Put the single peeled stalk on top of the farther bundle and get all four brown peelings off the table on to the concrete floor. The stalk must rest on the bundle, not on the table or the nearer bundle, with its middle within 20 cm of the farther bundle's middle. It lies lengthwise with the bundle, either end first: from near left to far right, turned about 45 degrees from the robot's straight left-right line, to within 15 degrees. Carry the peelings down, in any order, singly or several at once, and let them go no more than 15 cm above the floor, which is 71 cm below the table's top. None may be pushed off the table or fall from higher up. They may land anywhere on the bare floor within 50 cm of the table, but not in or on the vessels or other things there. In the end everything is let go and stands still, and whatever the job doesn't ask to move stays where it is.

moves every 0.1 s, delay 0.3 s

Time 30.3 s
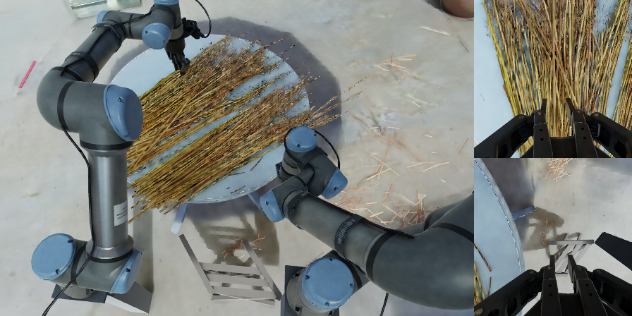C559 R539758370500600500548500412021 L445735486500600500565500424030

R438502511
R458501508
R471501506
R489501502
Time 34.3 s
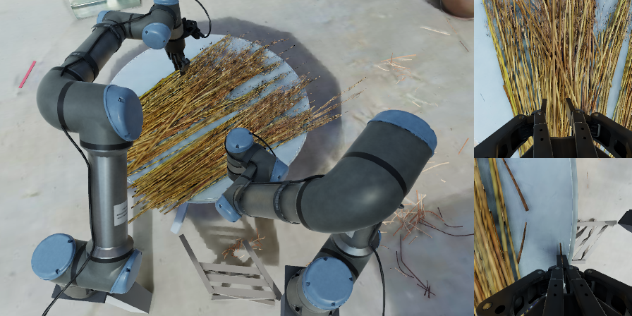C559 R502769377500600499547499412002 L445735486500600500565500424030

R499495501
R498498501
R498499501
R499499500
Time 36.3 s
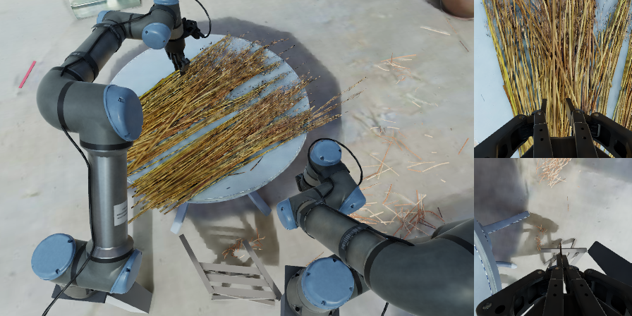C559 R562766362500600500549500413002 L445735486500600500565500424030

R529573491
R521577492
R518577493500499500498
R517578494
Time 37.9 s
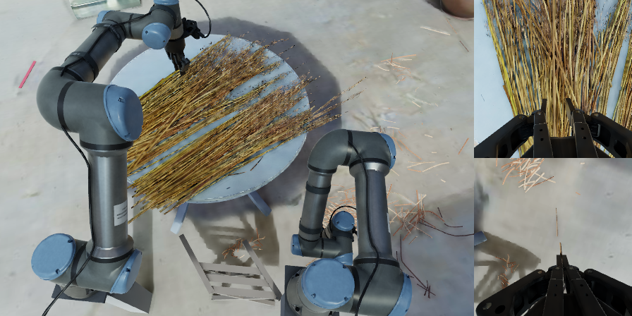C559 R599873354500600500555500416002 L445735486500600500565500424030

R517577493
R515569493
R512560494500499500498
R508541496
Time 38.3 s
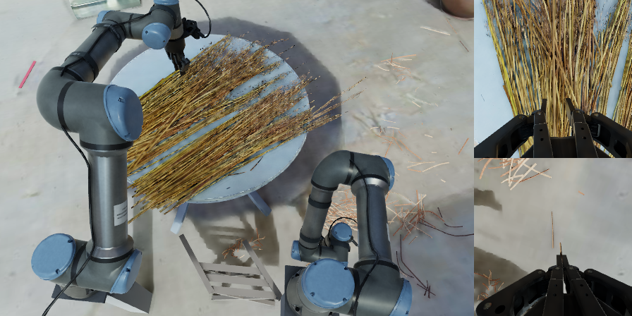C559 R605901352500600500556500417002 L445735486500600500565500424030

R506528497
R502512497
R501506498
R499501498
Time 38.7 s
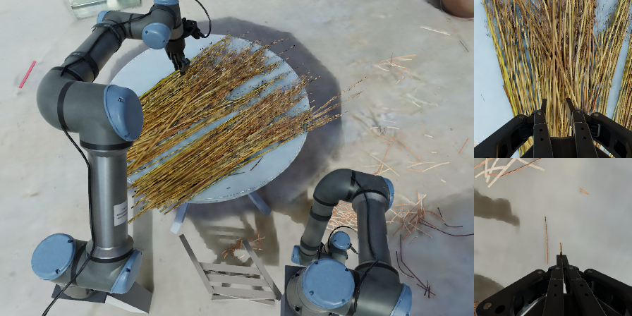C559 R609921351500600500556500417002 L445735486500600500565500424030

hold
R499500498
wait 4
R500500500500500500519
R500500500500500500519
R499493500500500500518
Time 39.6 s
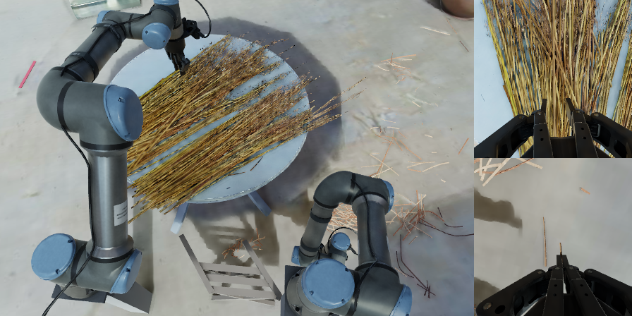C559 R610923351500600500556500417002 L445735486500600500565500424030

R498486501500500500506
R495467504
R493453508501499500500
R490435509501498500500
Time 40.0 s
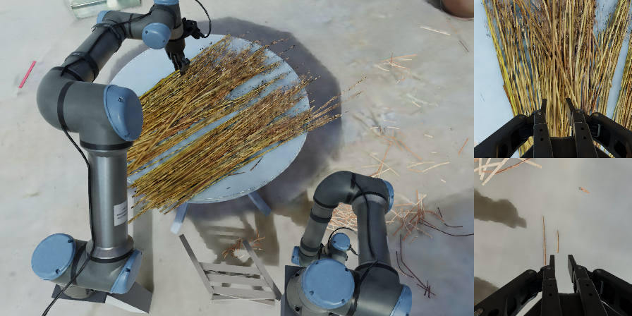C559 R609922350500600500556500417021 L445735486500600500565500424030

R489427510500497500500
R488420510500497500500
R488420511500497500500
R488420510501497500500
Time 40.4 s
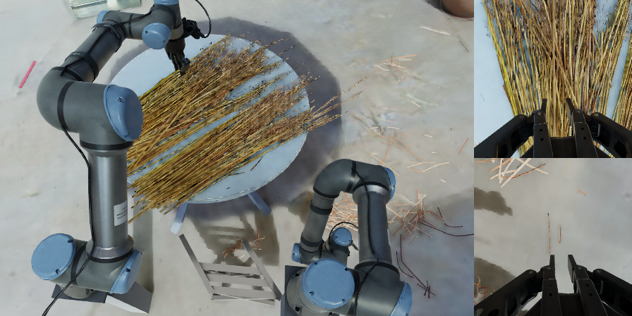C559 R606905351500600500558500418021 L445735486500600500565500424030

R487420510501496500500
R487420509501496500500
R487421510501496500500
R487421510500496500500
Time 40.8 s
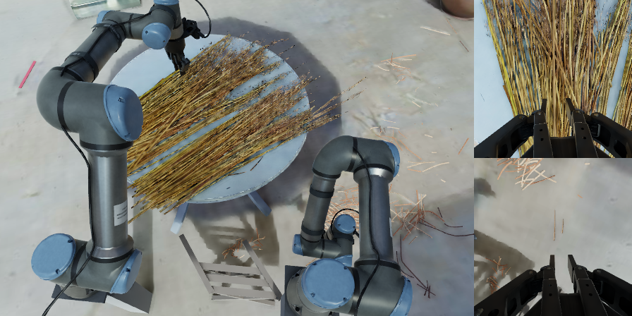C559 R601875354500600499561500421021 L445735486500600500565500424030

R487421509500496500500
R487420509500496500500
R487421509501496500500
R487421510501496500500
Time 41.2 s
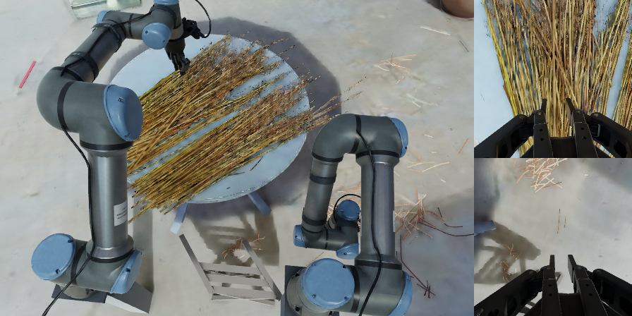C559 R596846357500600499565500424021 L445735486500600500565500424030

R487421509501496500500
R487420509501496500500
R487420508501496500500
R486420509500496500500
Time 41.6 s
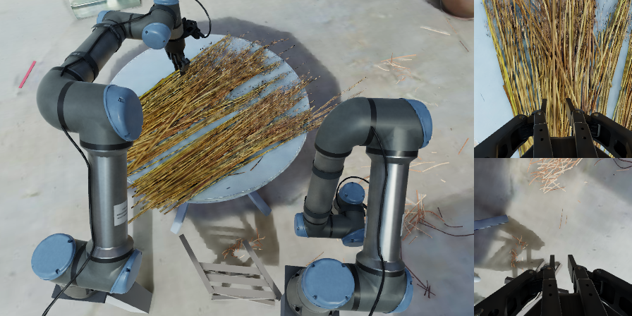C559 R592821359500600500568500427021 L445735486500600500565500424030

R485421509500496500500
R476425515501496500500
R468429518501497500500
R454441525501497500500
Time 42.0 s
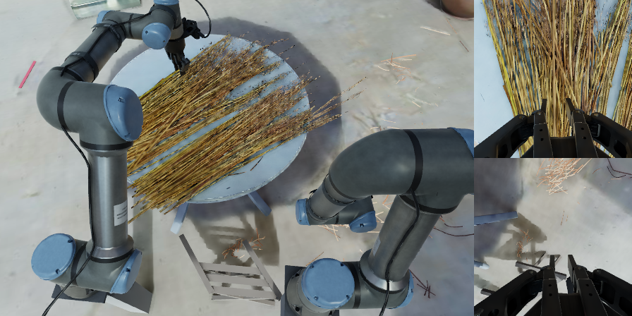C559 R587789362500600499572500431021 L445735486500600500565500424030

R446450529
R436469534501497500500
R433480536
R430494537500497500500
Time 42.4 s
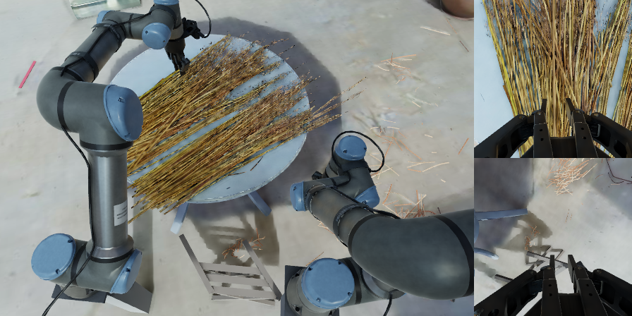C559 R574765369500600500575500434021 L445735486500600500565500424030

R430498537
R429502537
R429502537
R436503533
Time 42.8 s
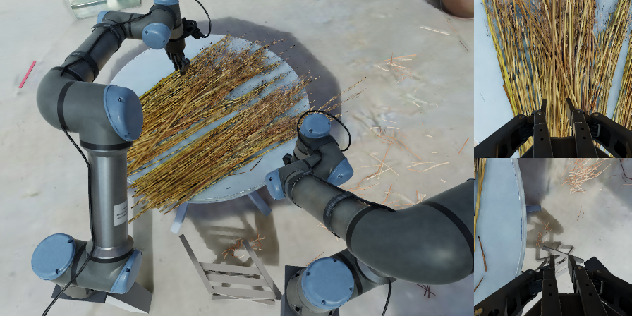C559 R549758382500600500577500436021 L445735486500600500565500424030

R444502529
R462501520
R474500514
R490500506
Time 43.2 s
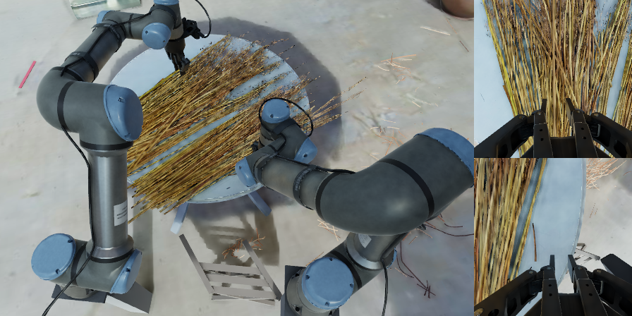C559 R527759393500600500577500437021 L445735486500600500565500424030

R495499503
hold
hold
R501506502500500500495
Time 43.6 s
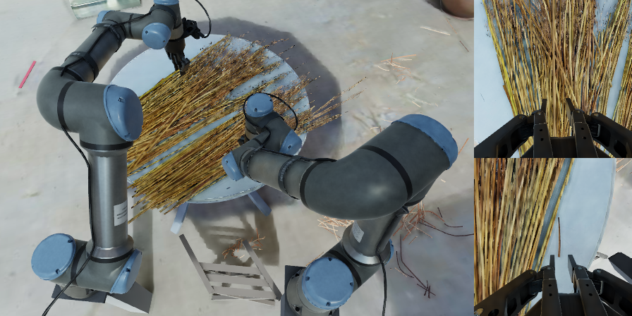C559 R516760399500600500577500437021 L445735486500600500565500424030

R502513503500500500495
R503526503
R503532502
R502526501
R501516501
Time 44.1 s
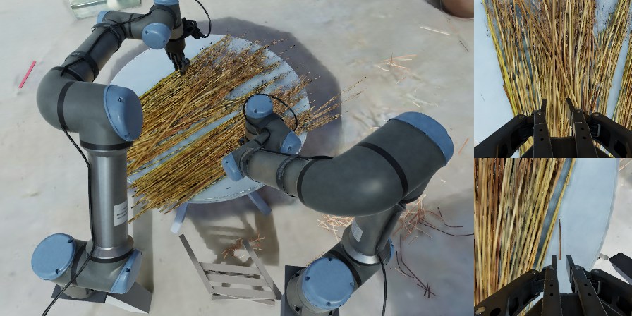C559 R516763400500600500577500437016 L445735486500600500565500424030

R501506500
R501504500
hold
hold
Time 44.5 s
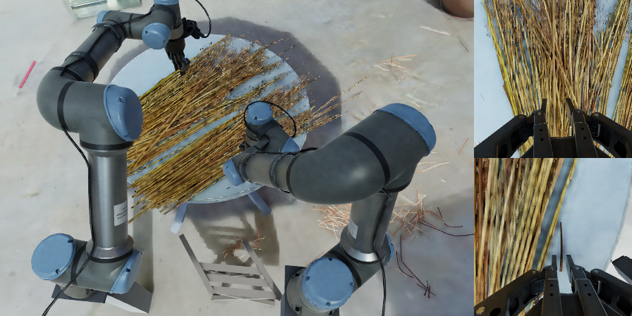C559 R516771400500600500577500437016 L445735486500600500565500424030

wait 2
R500500500500500500484
R500500500500500500484
R500500500500500500486
hold
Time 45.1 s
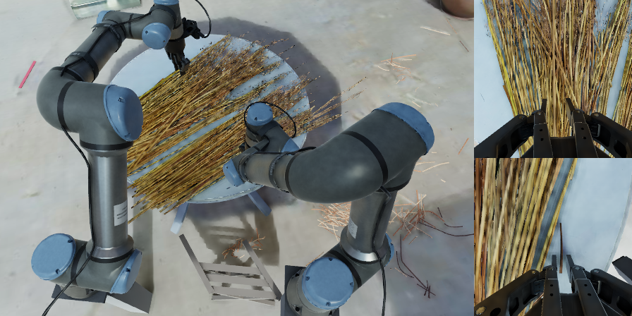C559 R516771400500600500577500437015 L445735486500600500565500424030

R500497500
R500494500
R500487500
R499482501
R499482502
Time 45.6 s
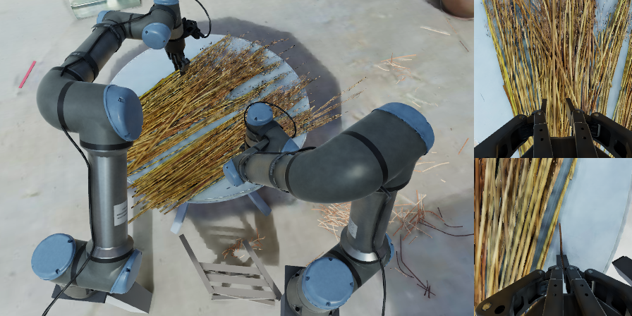C559 R517771400500600500577500437003 L445735486500600500565500424030

R499485501
R499491501
R499494501
R499498501
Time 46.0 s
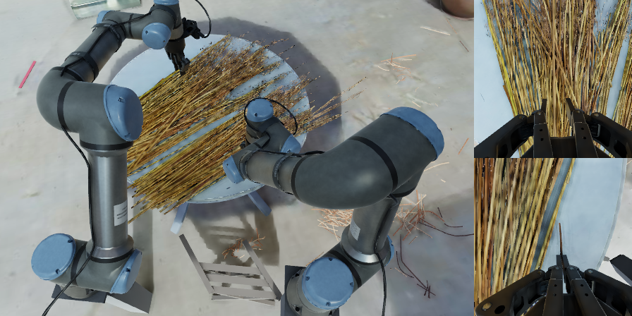C559 R517766400500600499577500437003 L445735486500600500565500424030

R499498501
R499498501
R499498501
hold
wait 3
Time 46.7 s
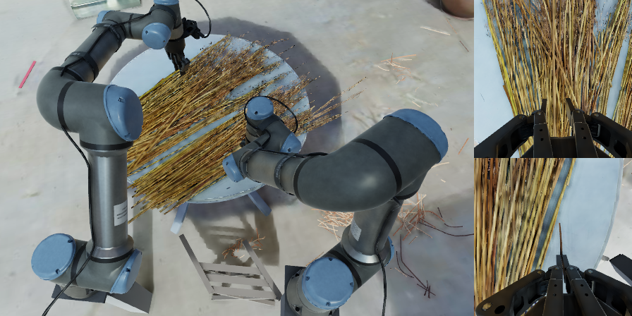C559 R517765400500600500577500437003 L445735486500600500565500424030

R506500497
R512499493
R529499483
R541498477500501500497
R557498468
R563498464500502500497
R568498460500502500497
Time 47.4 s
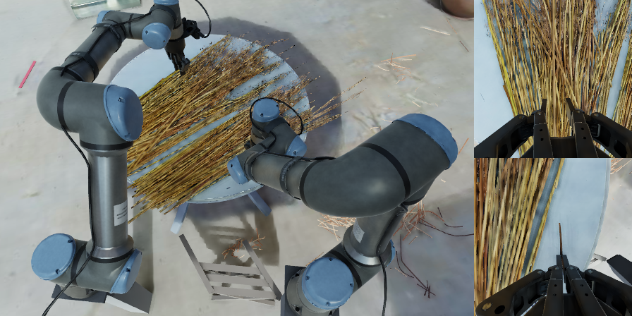C559 R523764397500600500577500437003 L445735486500600500565500424030

R568497461500503500497
R569502461500503500497
R568507461500503500497
R565521462500503500497
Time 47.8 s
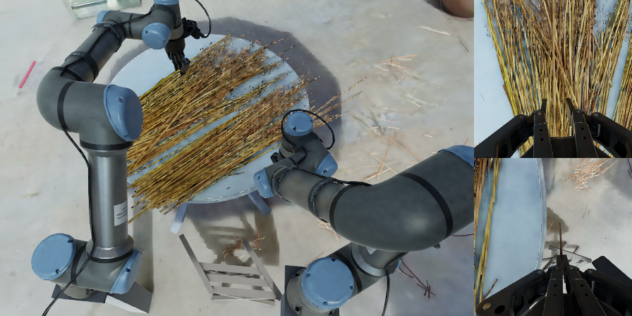C559 R546763383500600500576500435003 L445735486500600500565500424030

R562531464500503500497
R552549469500503500497
R545559473500503500497
R532570479499503500497
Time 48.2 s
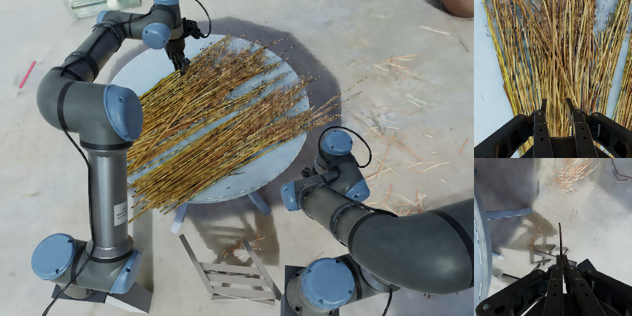C559 R570767370500600500573501432003 L445735486500600500565500424030

R526573483499504500497
R519577486499504500497
R518578487499504500497
R516578488499503500497
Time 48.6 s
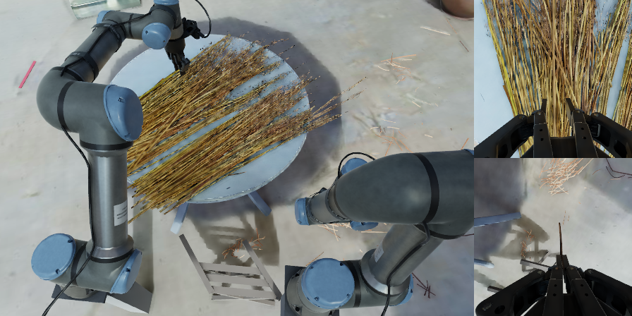C559 R585788361500600501570501429003 L445735486500600500565500424030

R516578489499503500497
R516578488500503500497
R516578488500504500497
R516577488499503500497
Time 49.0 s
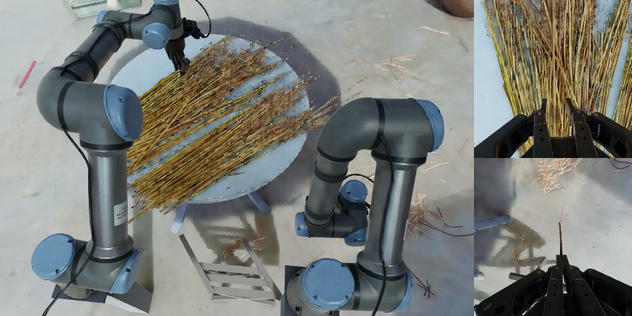C559 R592817357500600500567501426003 L445735486500600500565500424030

R516577488499503500497
R517577488499503500497
R517578487500504500497
R516578488500503500497
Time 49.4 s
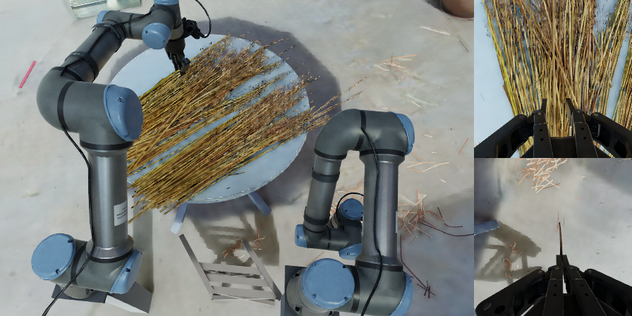C559 R598845354500600500564501423003 L445735486500600500565500424030

R516577488500503500497
R516577488
R516577487499503500497
R515578487
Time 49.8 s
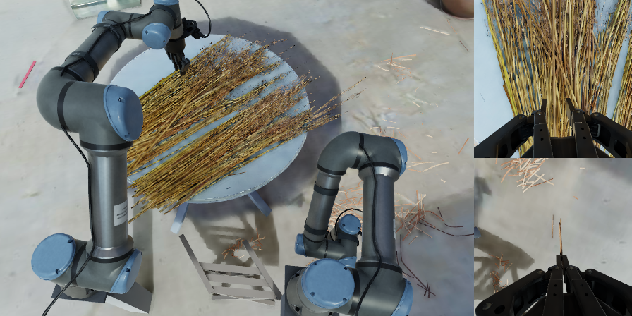C559 R604873351500600501560501420003 L445735486500600500565500424030

R515577487499503500497
R514569488
R512561489
R508541492
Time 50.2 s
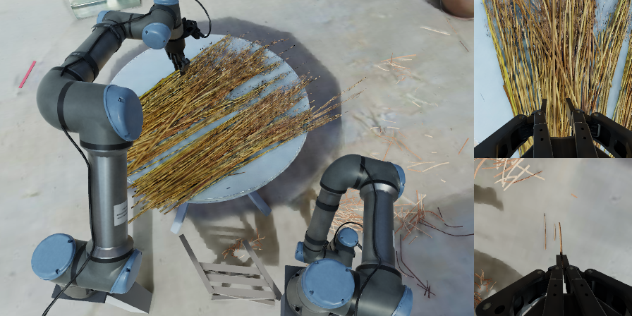C559 R610902347500600500558500418003 L445735486500600500565500424030

R505528493
R501511495
R500506496
R499501496
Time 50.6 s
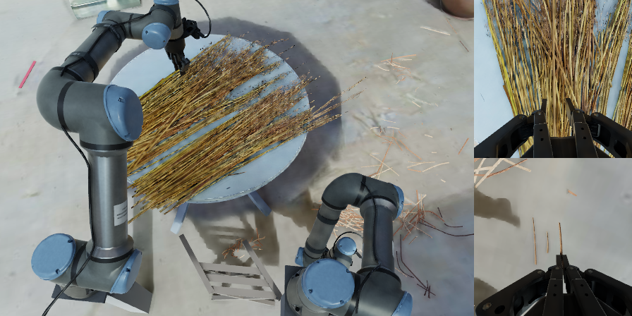C559 R614921345500600500557500418003 L445735486500600500565500424030

R499501497
R499501497
R499501497
R499500498
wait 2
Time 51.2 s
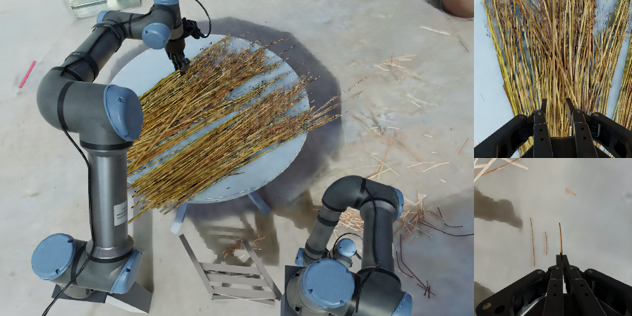C559 R614923344500600500557500418003 L445735486500600500565500424030

hold
hold
R500500500500501500518
R501500500500501500518
R499494500500501500517
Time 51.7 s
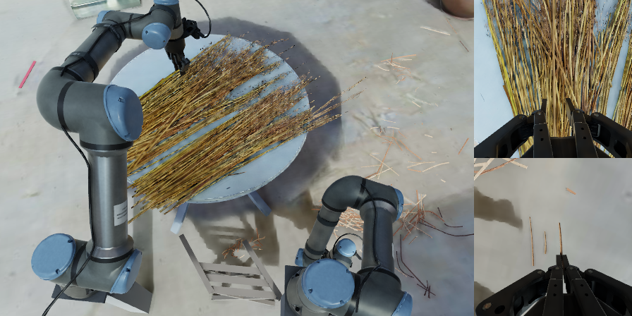C559 R614923344500600500557500418003 L445735486500600500565500424030

R497487501500500500506
R493469504
R491456508501501500500
R487439509501503500500
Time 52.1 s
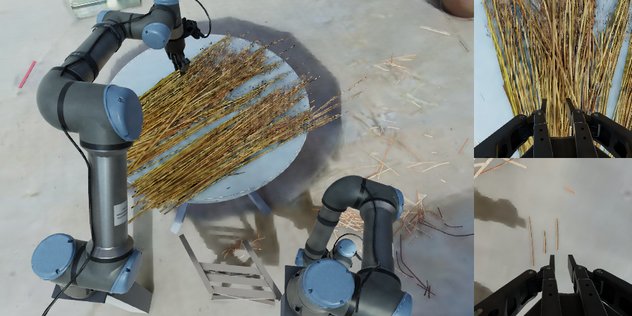C559 R614922343500600500556500417021 L445735486500600500565500424030

R485430510501504500500
R484424511500504500500
R484424511500504500500
R484424511500504500500
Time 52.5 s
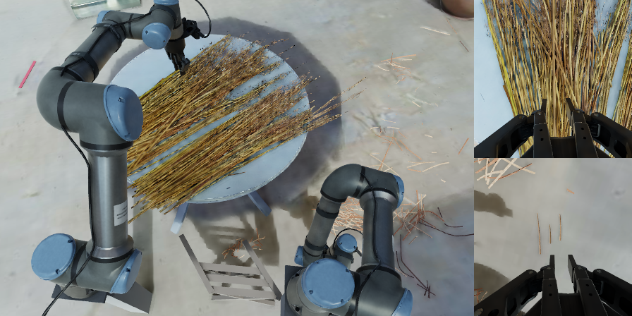C559 R610906345500600500555500416021 L445735486500600500565500424030

R483424510501504500500
R483424511501505500500
R483425510500505500500
R483424511500505500500
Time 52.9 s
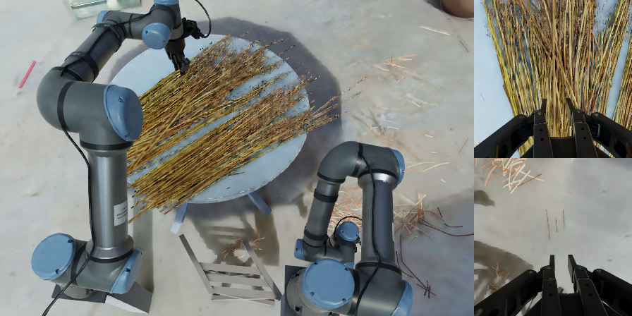C559 R604878348500600500550500414021 L445735486500600500565500424030

R483424510500505500500
R483424509501505500500
R483424509501506500500
R483424509500505500500
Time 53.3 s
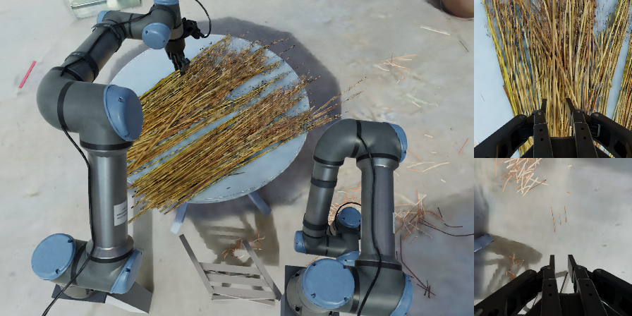C559 R597850351500600499545500411021 L445735486500600500565500424030

R483424510500506500500
R483424510500505500500
R483424509501506500500
R483423510501505500500
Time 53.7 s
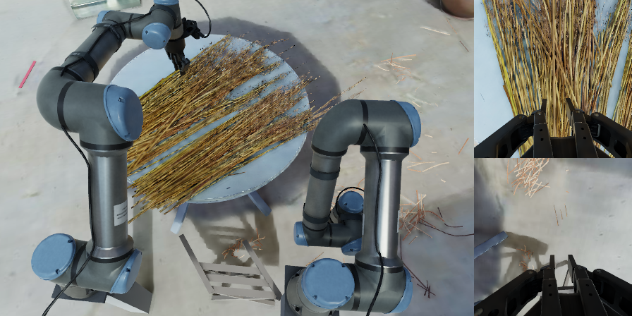C559 R591822354500600499539500408021 L445735486500600500565500424030

R483423509501505500500
R478425512501505500500
R474428514501505500500
R463435519501505500500
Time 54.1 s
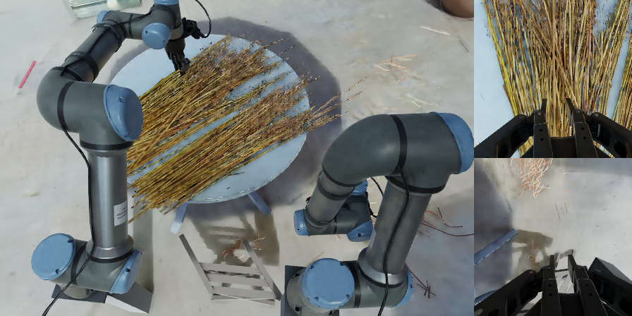C559 R585794357500600499533500405021 L445735486500600500565500424030

R456441522500504500500
R444455527500504500500
R438465529500504500500
R432482531500504500500
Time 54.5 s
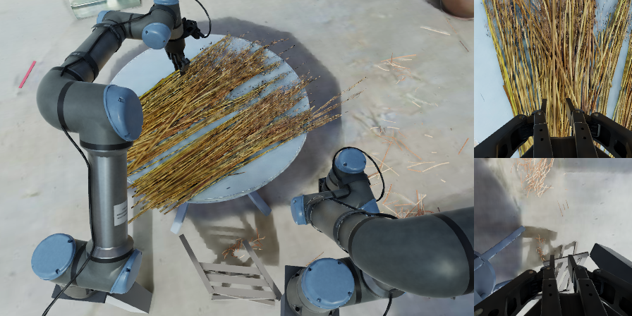C559 R574769362500600500527500404021 L445735486500600500565500424030

R430491533500503500500
R429500533
R429501533
R429502533
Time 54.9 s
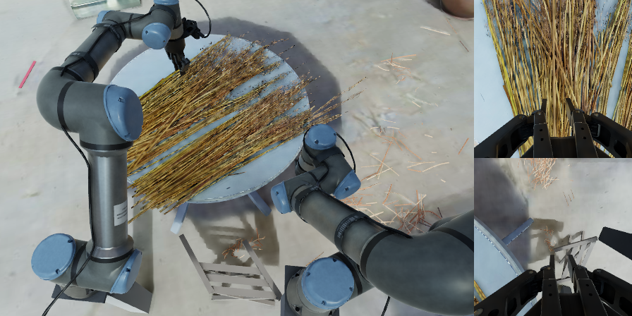C559 R555758371500600500523500403021 L445735486500600500565500424030

R429503533
R437502529
R446502525
R464501517
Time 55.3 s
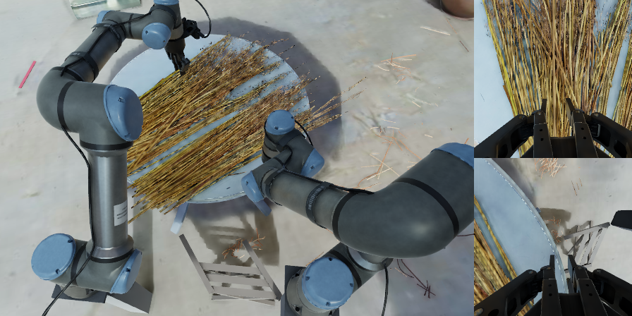C559 R526759385500600500521500402021 L445735486500600500565500424030

R475501512
R490500504
R495500502
hold
